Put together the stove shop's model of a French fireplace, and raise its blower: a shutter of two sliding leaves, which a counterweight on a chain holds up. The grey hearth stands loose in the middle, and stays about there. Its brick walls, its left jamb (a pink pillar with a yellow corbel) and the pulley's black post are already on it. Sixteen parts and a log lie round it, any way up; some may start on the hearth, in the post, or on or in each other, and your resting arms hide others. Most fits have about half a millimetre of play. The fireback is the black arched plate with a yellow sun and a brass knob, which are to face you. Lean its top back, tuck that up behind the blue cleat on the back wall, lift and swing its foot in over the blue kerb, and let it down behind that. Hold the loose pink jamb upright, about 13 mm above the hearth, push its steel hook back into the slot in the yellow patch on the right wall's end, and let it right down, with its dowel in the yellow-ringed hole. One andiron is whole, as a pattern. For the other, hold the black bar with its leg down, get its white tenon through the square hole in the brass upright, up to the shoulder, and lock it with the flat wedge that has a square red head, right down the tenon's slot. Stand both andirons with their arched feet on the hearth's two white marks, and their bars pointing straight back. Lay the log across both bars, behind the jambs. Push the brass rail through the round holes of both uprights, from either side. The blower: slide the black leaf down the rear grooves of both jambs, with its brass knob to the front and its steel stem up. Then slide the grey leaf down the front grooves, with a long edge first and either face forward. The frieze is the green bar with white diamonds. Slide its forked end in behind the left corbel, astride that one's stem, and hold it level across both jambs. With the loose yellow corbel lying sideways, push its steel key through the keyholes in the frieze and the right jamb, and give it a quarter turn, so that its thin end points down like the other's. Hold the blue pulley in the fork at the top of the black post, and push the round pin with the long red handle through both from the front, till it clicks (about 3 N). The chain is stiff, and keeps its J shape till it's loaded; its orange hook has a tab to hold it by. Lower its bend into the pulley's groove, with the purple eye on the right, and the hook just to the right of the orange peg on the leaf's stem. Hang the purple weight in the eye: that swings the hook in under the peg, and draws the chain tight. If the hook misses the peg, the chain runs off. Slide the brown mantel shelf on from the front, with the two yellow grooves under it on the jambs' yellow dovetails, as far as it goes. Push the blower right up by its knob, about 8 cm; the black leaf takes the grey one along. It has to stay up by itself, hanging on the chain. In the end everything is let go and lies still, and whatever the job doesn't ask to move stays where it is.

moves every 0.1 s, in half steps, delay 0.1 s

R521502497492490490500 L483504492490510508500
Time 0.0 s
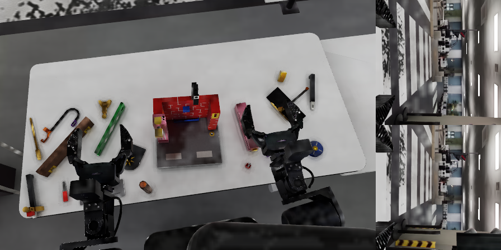C569 R553670340484502599599500516099e589645198 L443659316489502599599502511099e461642168

R543502494486480480500 L464510485480518516500
R562496492486478474500e626462506 L449506480479520520500e388464477
R558498491486478474500e631454513 L453508481479522520500e387458481
R554498490484476473500 L455510481476522521500
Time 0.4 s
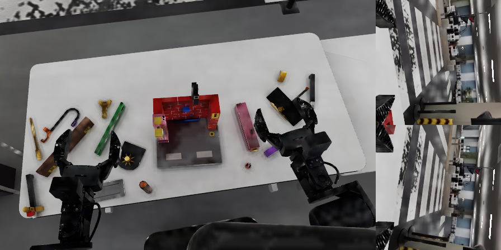C569 R562671338472514595595489529099e603641198 L437661313501515599599512497099e448638166

R554500490483478475500 L455510481477522519500
R558498491486478474500 L453508481479522520500
R558500491486478474500 L451510480479520520500
R560500492486478474500 L451510480477520519500
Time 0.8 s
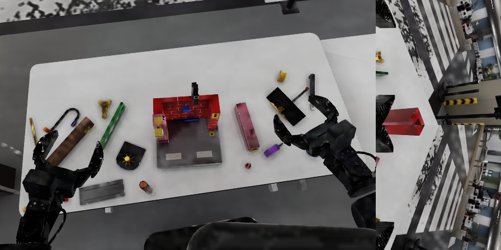C569 R572672336460531586585478547099e622631201 L428664309514532594595523478099e431630165

R559500494483478475500 L451508480477522519500
R559500494483478475500 L451508480479522520500
R559498494486478474500 L449512480477520519500
R559500494486478474500 L449514480477520519500
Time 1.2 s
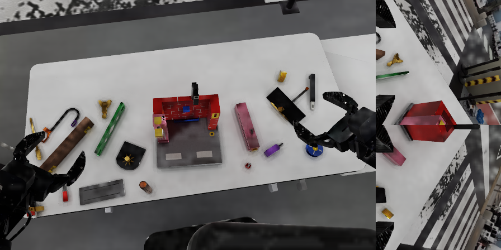C569 R583672334453548574571470564099e634621206 L420666305523549584586530459099e418621167

R560502492484478473500 L449512482479520520500
R562502492484478473500 L449514480477520519500
R561502494483478475500 L449512480477520519500
R563502495483480475500 L449512480477520519500
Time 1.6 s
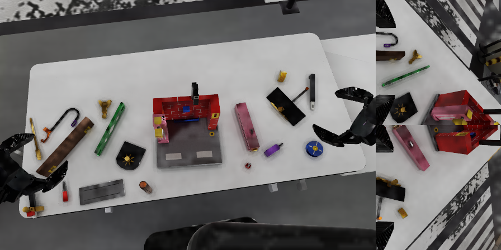C569 R593673332452565559553468579099e642610213 L410669301528565570574532441099e408612172

R563502495486480474500 L451512480477522517500
R561502494486478474500 L451512482477522517500
R559502494484478473500 L449512482477520519500
R537500499492488484500 L470506489487512511500
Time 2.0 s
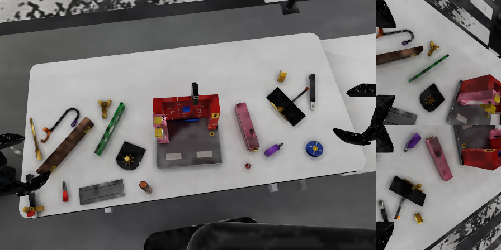C569 R605674330457579542533470589099e647602220 L401671296529580553559529425099e400604179

R531500499493490488500 L474506490489510510500
R534504494489486485500 L471512485485512511500
R537498501492486484500 L470506489487512511500
R521498499496492491500 L481504493492508506500
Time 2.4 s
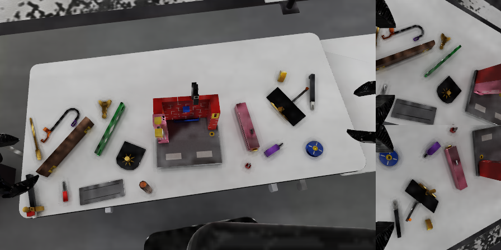C569 R612674329462587533522474594099e650598226 L395673294526586543549526417099e396599184

R517500498498494493500 L485504494493506504500
R517502496496492493500 L485506492492506506500
R519500498494494492500 L485506492492506506500
R518500500496494493500 L488506491493506504500
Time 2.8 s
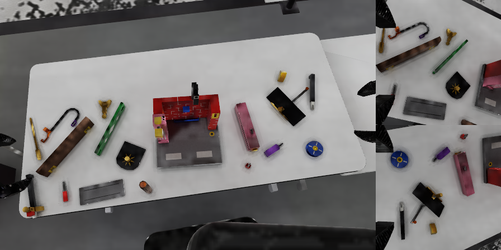C569 R616674328465589528515476596099e650595228 L392673293524589537544524414099e394596187

R518500500496494493500 L487504493493506504500
R517500498496494493500 L487506493493506504500
R515500499498494493500 L487504493495506505500
R508500500 L491504494
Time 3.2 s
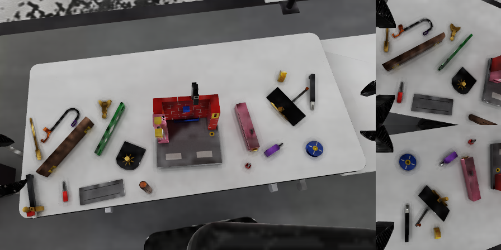C569 R619674328468592523510479597099e651594230 L390674292523592532539522411099e393594189

L497502497
hold
hold
L530506503501492494478
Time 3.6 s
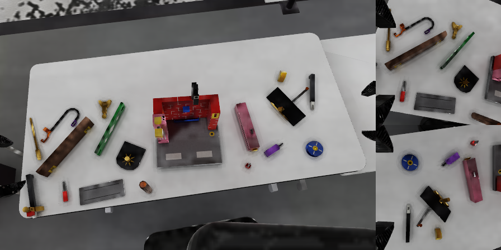C569 R620674328469592523509479597099e651594231 L389674291523592531539521410099e393594189

L560510508505484487478
L570512507508484485482
L566516508505482487475
L569522511503480486481
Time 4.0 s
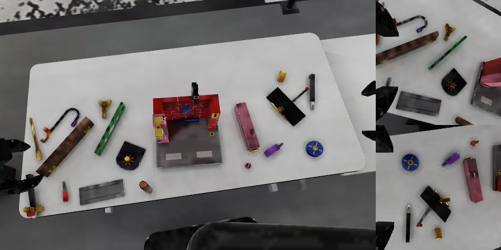C569 R620674328469592523509479597099e651594231 L399676293526589537550521416076e394597186

L569524511503482486486
L568526510501482488477
L565530512499480487481
L565530512498482489486
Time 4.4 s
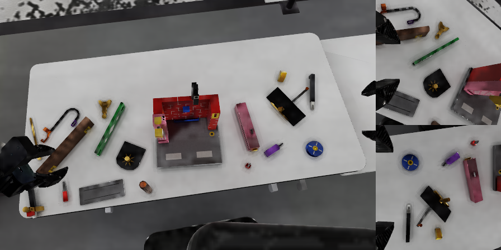C569 R620674328469592523509479597099e651594231 L412682295528586543564516425052e395600187

L561534511498480491495
L563538513496478491500
L561538513496480491500
L558538514498480493500
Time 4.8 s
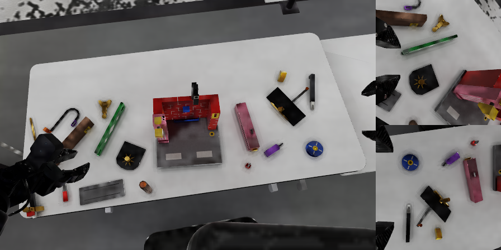C569 R620674328469592523509479597099e651594231 L424689297526585545576510436043e396606191

L558542516495478495500
L558542516496480493500
L557542518496480493491
L554546515495478495491
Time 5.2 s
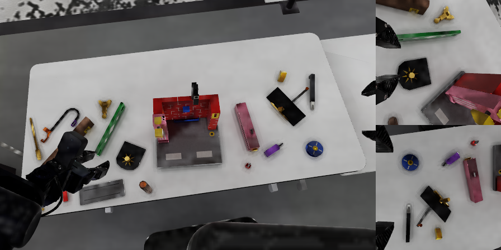C569 R620674328469592523509479597099e651594231 L434699300522586546586505449042e402620195

L550540514495480495494
L540538514497486495500
L527536515499490498500
L520534511499492498500
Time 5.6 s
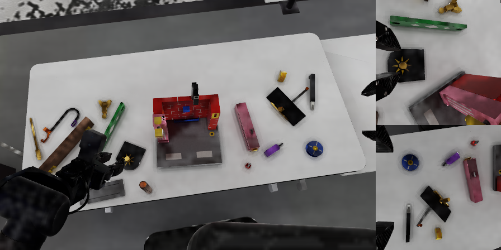C569 R620674328469592523509479597099e651594231 L443707302519587546592501461035e412632199

L515524508499494498500
L508520508
L504518509
L504516507
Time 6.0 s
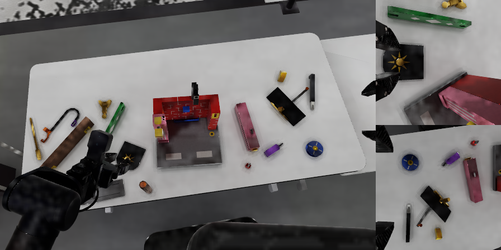C569 R620674328469592523509479597099e651594231 L445713304518587546593500464035e416636200

L505514505
L504514507
L504514507
L505514505
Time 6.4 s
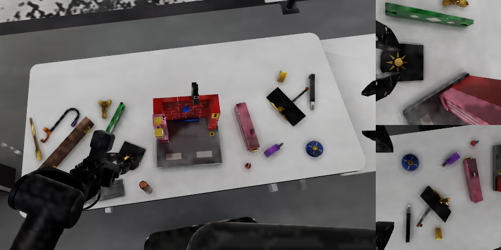C569 R620674328469592523509479597099e651594231 L445716305518587546593500464035e416637201

L503508503
L503502503
L503498505
L501500502
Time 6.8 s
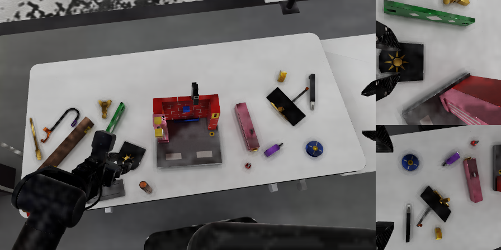C569 R620674328469592523509479597099e651594231 L446717305518587546593500464035e417637202

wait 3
L504516507
L505528512
L506532508
L502526507
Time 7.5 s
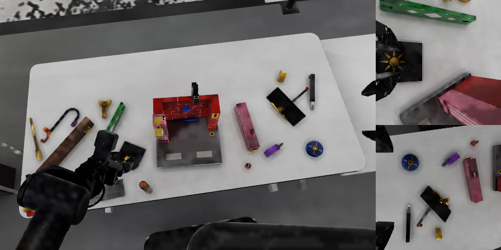C569 R620674328469592523509479597099e651594231 L447721307518587546593500464035e418638203

L502520507
L503512505
L503510505
L501512504
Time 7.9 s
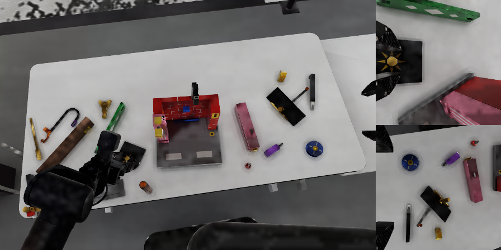C569 R620674328469592523509479597099e651594231 L447724308518587546593500464035e419639205

L501514504
L503514505
L503510505
L501504502500500500465
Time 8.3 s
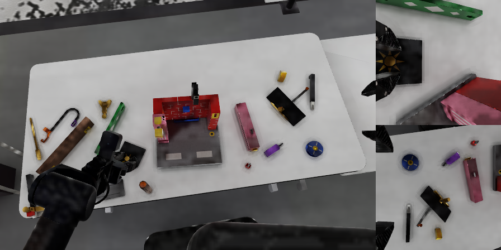C569 R620674328469592523509479597099e651594231 L447727308518587546593500464035e420640206

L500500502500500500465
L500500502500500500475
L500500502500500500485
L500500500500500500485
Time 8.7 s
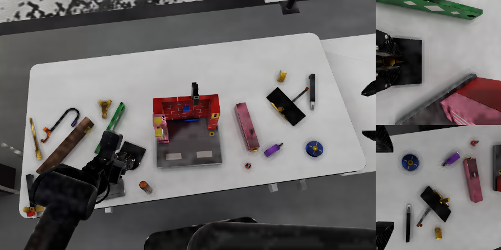C569 R620674328469592523509479597099e651594231 L448727309518587546593500464016e420640206

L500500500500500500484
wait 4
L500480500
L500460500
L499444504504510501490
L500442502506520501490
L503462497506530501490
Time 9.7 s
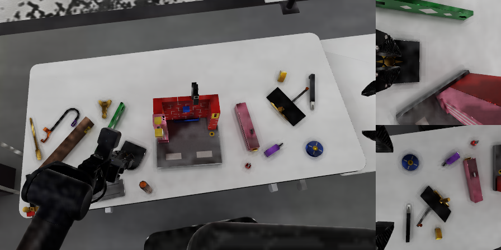C569 R620674328469592523509479597099e651594231 L448720308520587546591500459009e417638206

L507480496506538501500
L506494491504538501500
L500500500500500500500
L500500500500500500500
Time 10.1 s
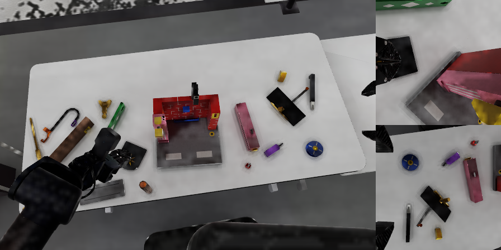C569 R620674328469592523509479597099e651594231 L449716308529585544581502441000e409631207

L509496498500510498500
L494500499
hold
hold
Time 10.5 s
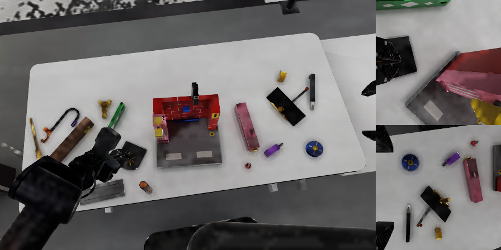C569 R620674328469592523509479597099e651594231 L450715308531585543580502440000e409631207

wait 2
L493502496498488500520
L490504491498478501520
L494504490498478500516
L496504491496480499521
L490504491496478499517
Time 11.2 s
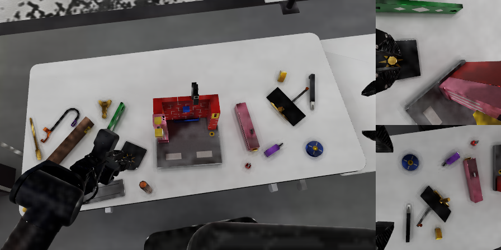C569 R620674328469592523509479597099e651594231 L448716306524586545587501451020e412633204

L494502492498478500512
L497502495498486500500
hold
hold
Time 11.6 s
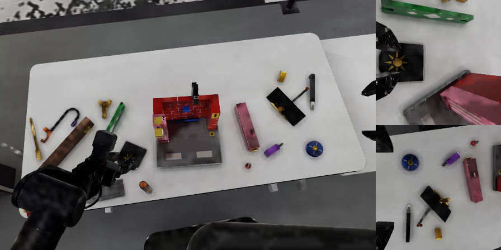C569 R620674328469592523509479597099e651594231 L446717305519587546592500461033e416637202

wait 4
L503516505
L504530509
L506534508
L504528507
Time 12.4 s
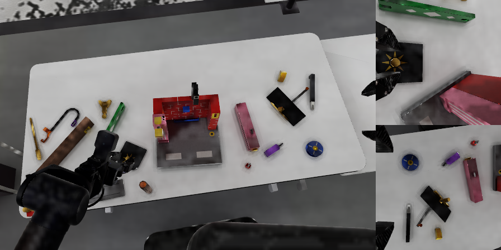C569 R620674328469592523509479597099e651594231 L447720306519587546592500462034e417638203

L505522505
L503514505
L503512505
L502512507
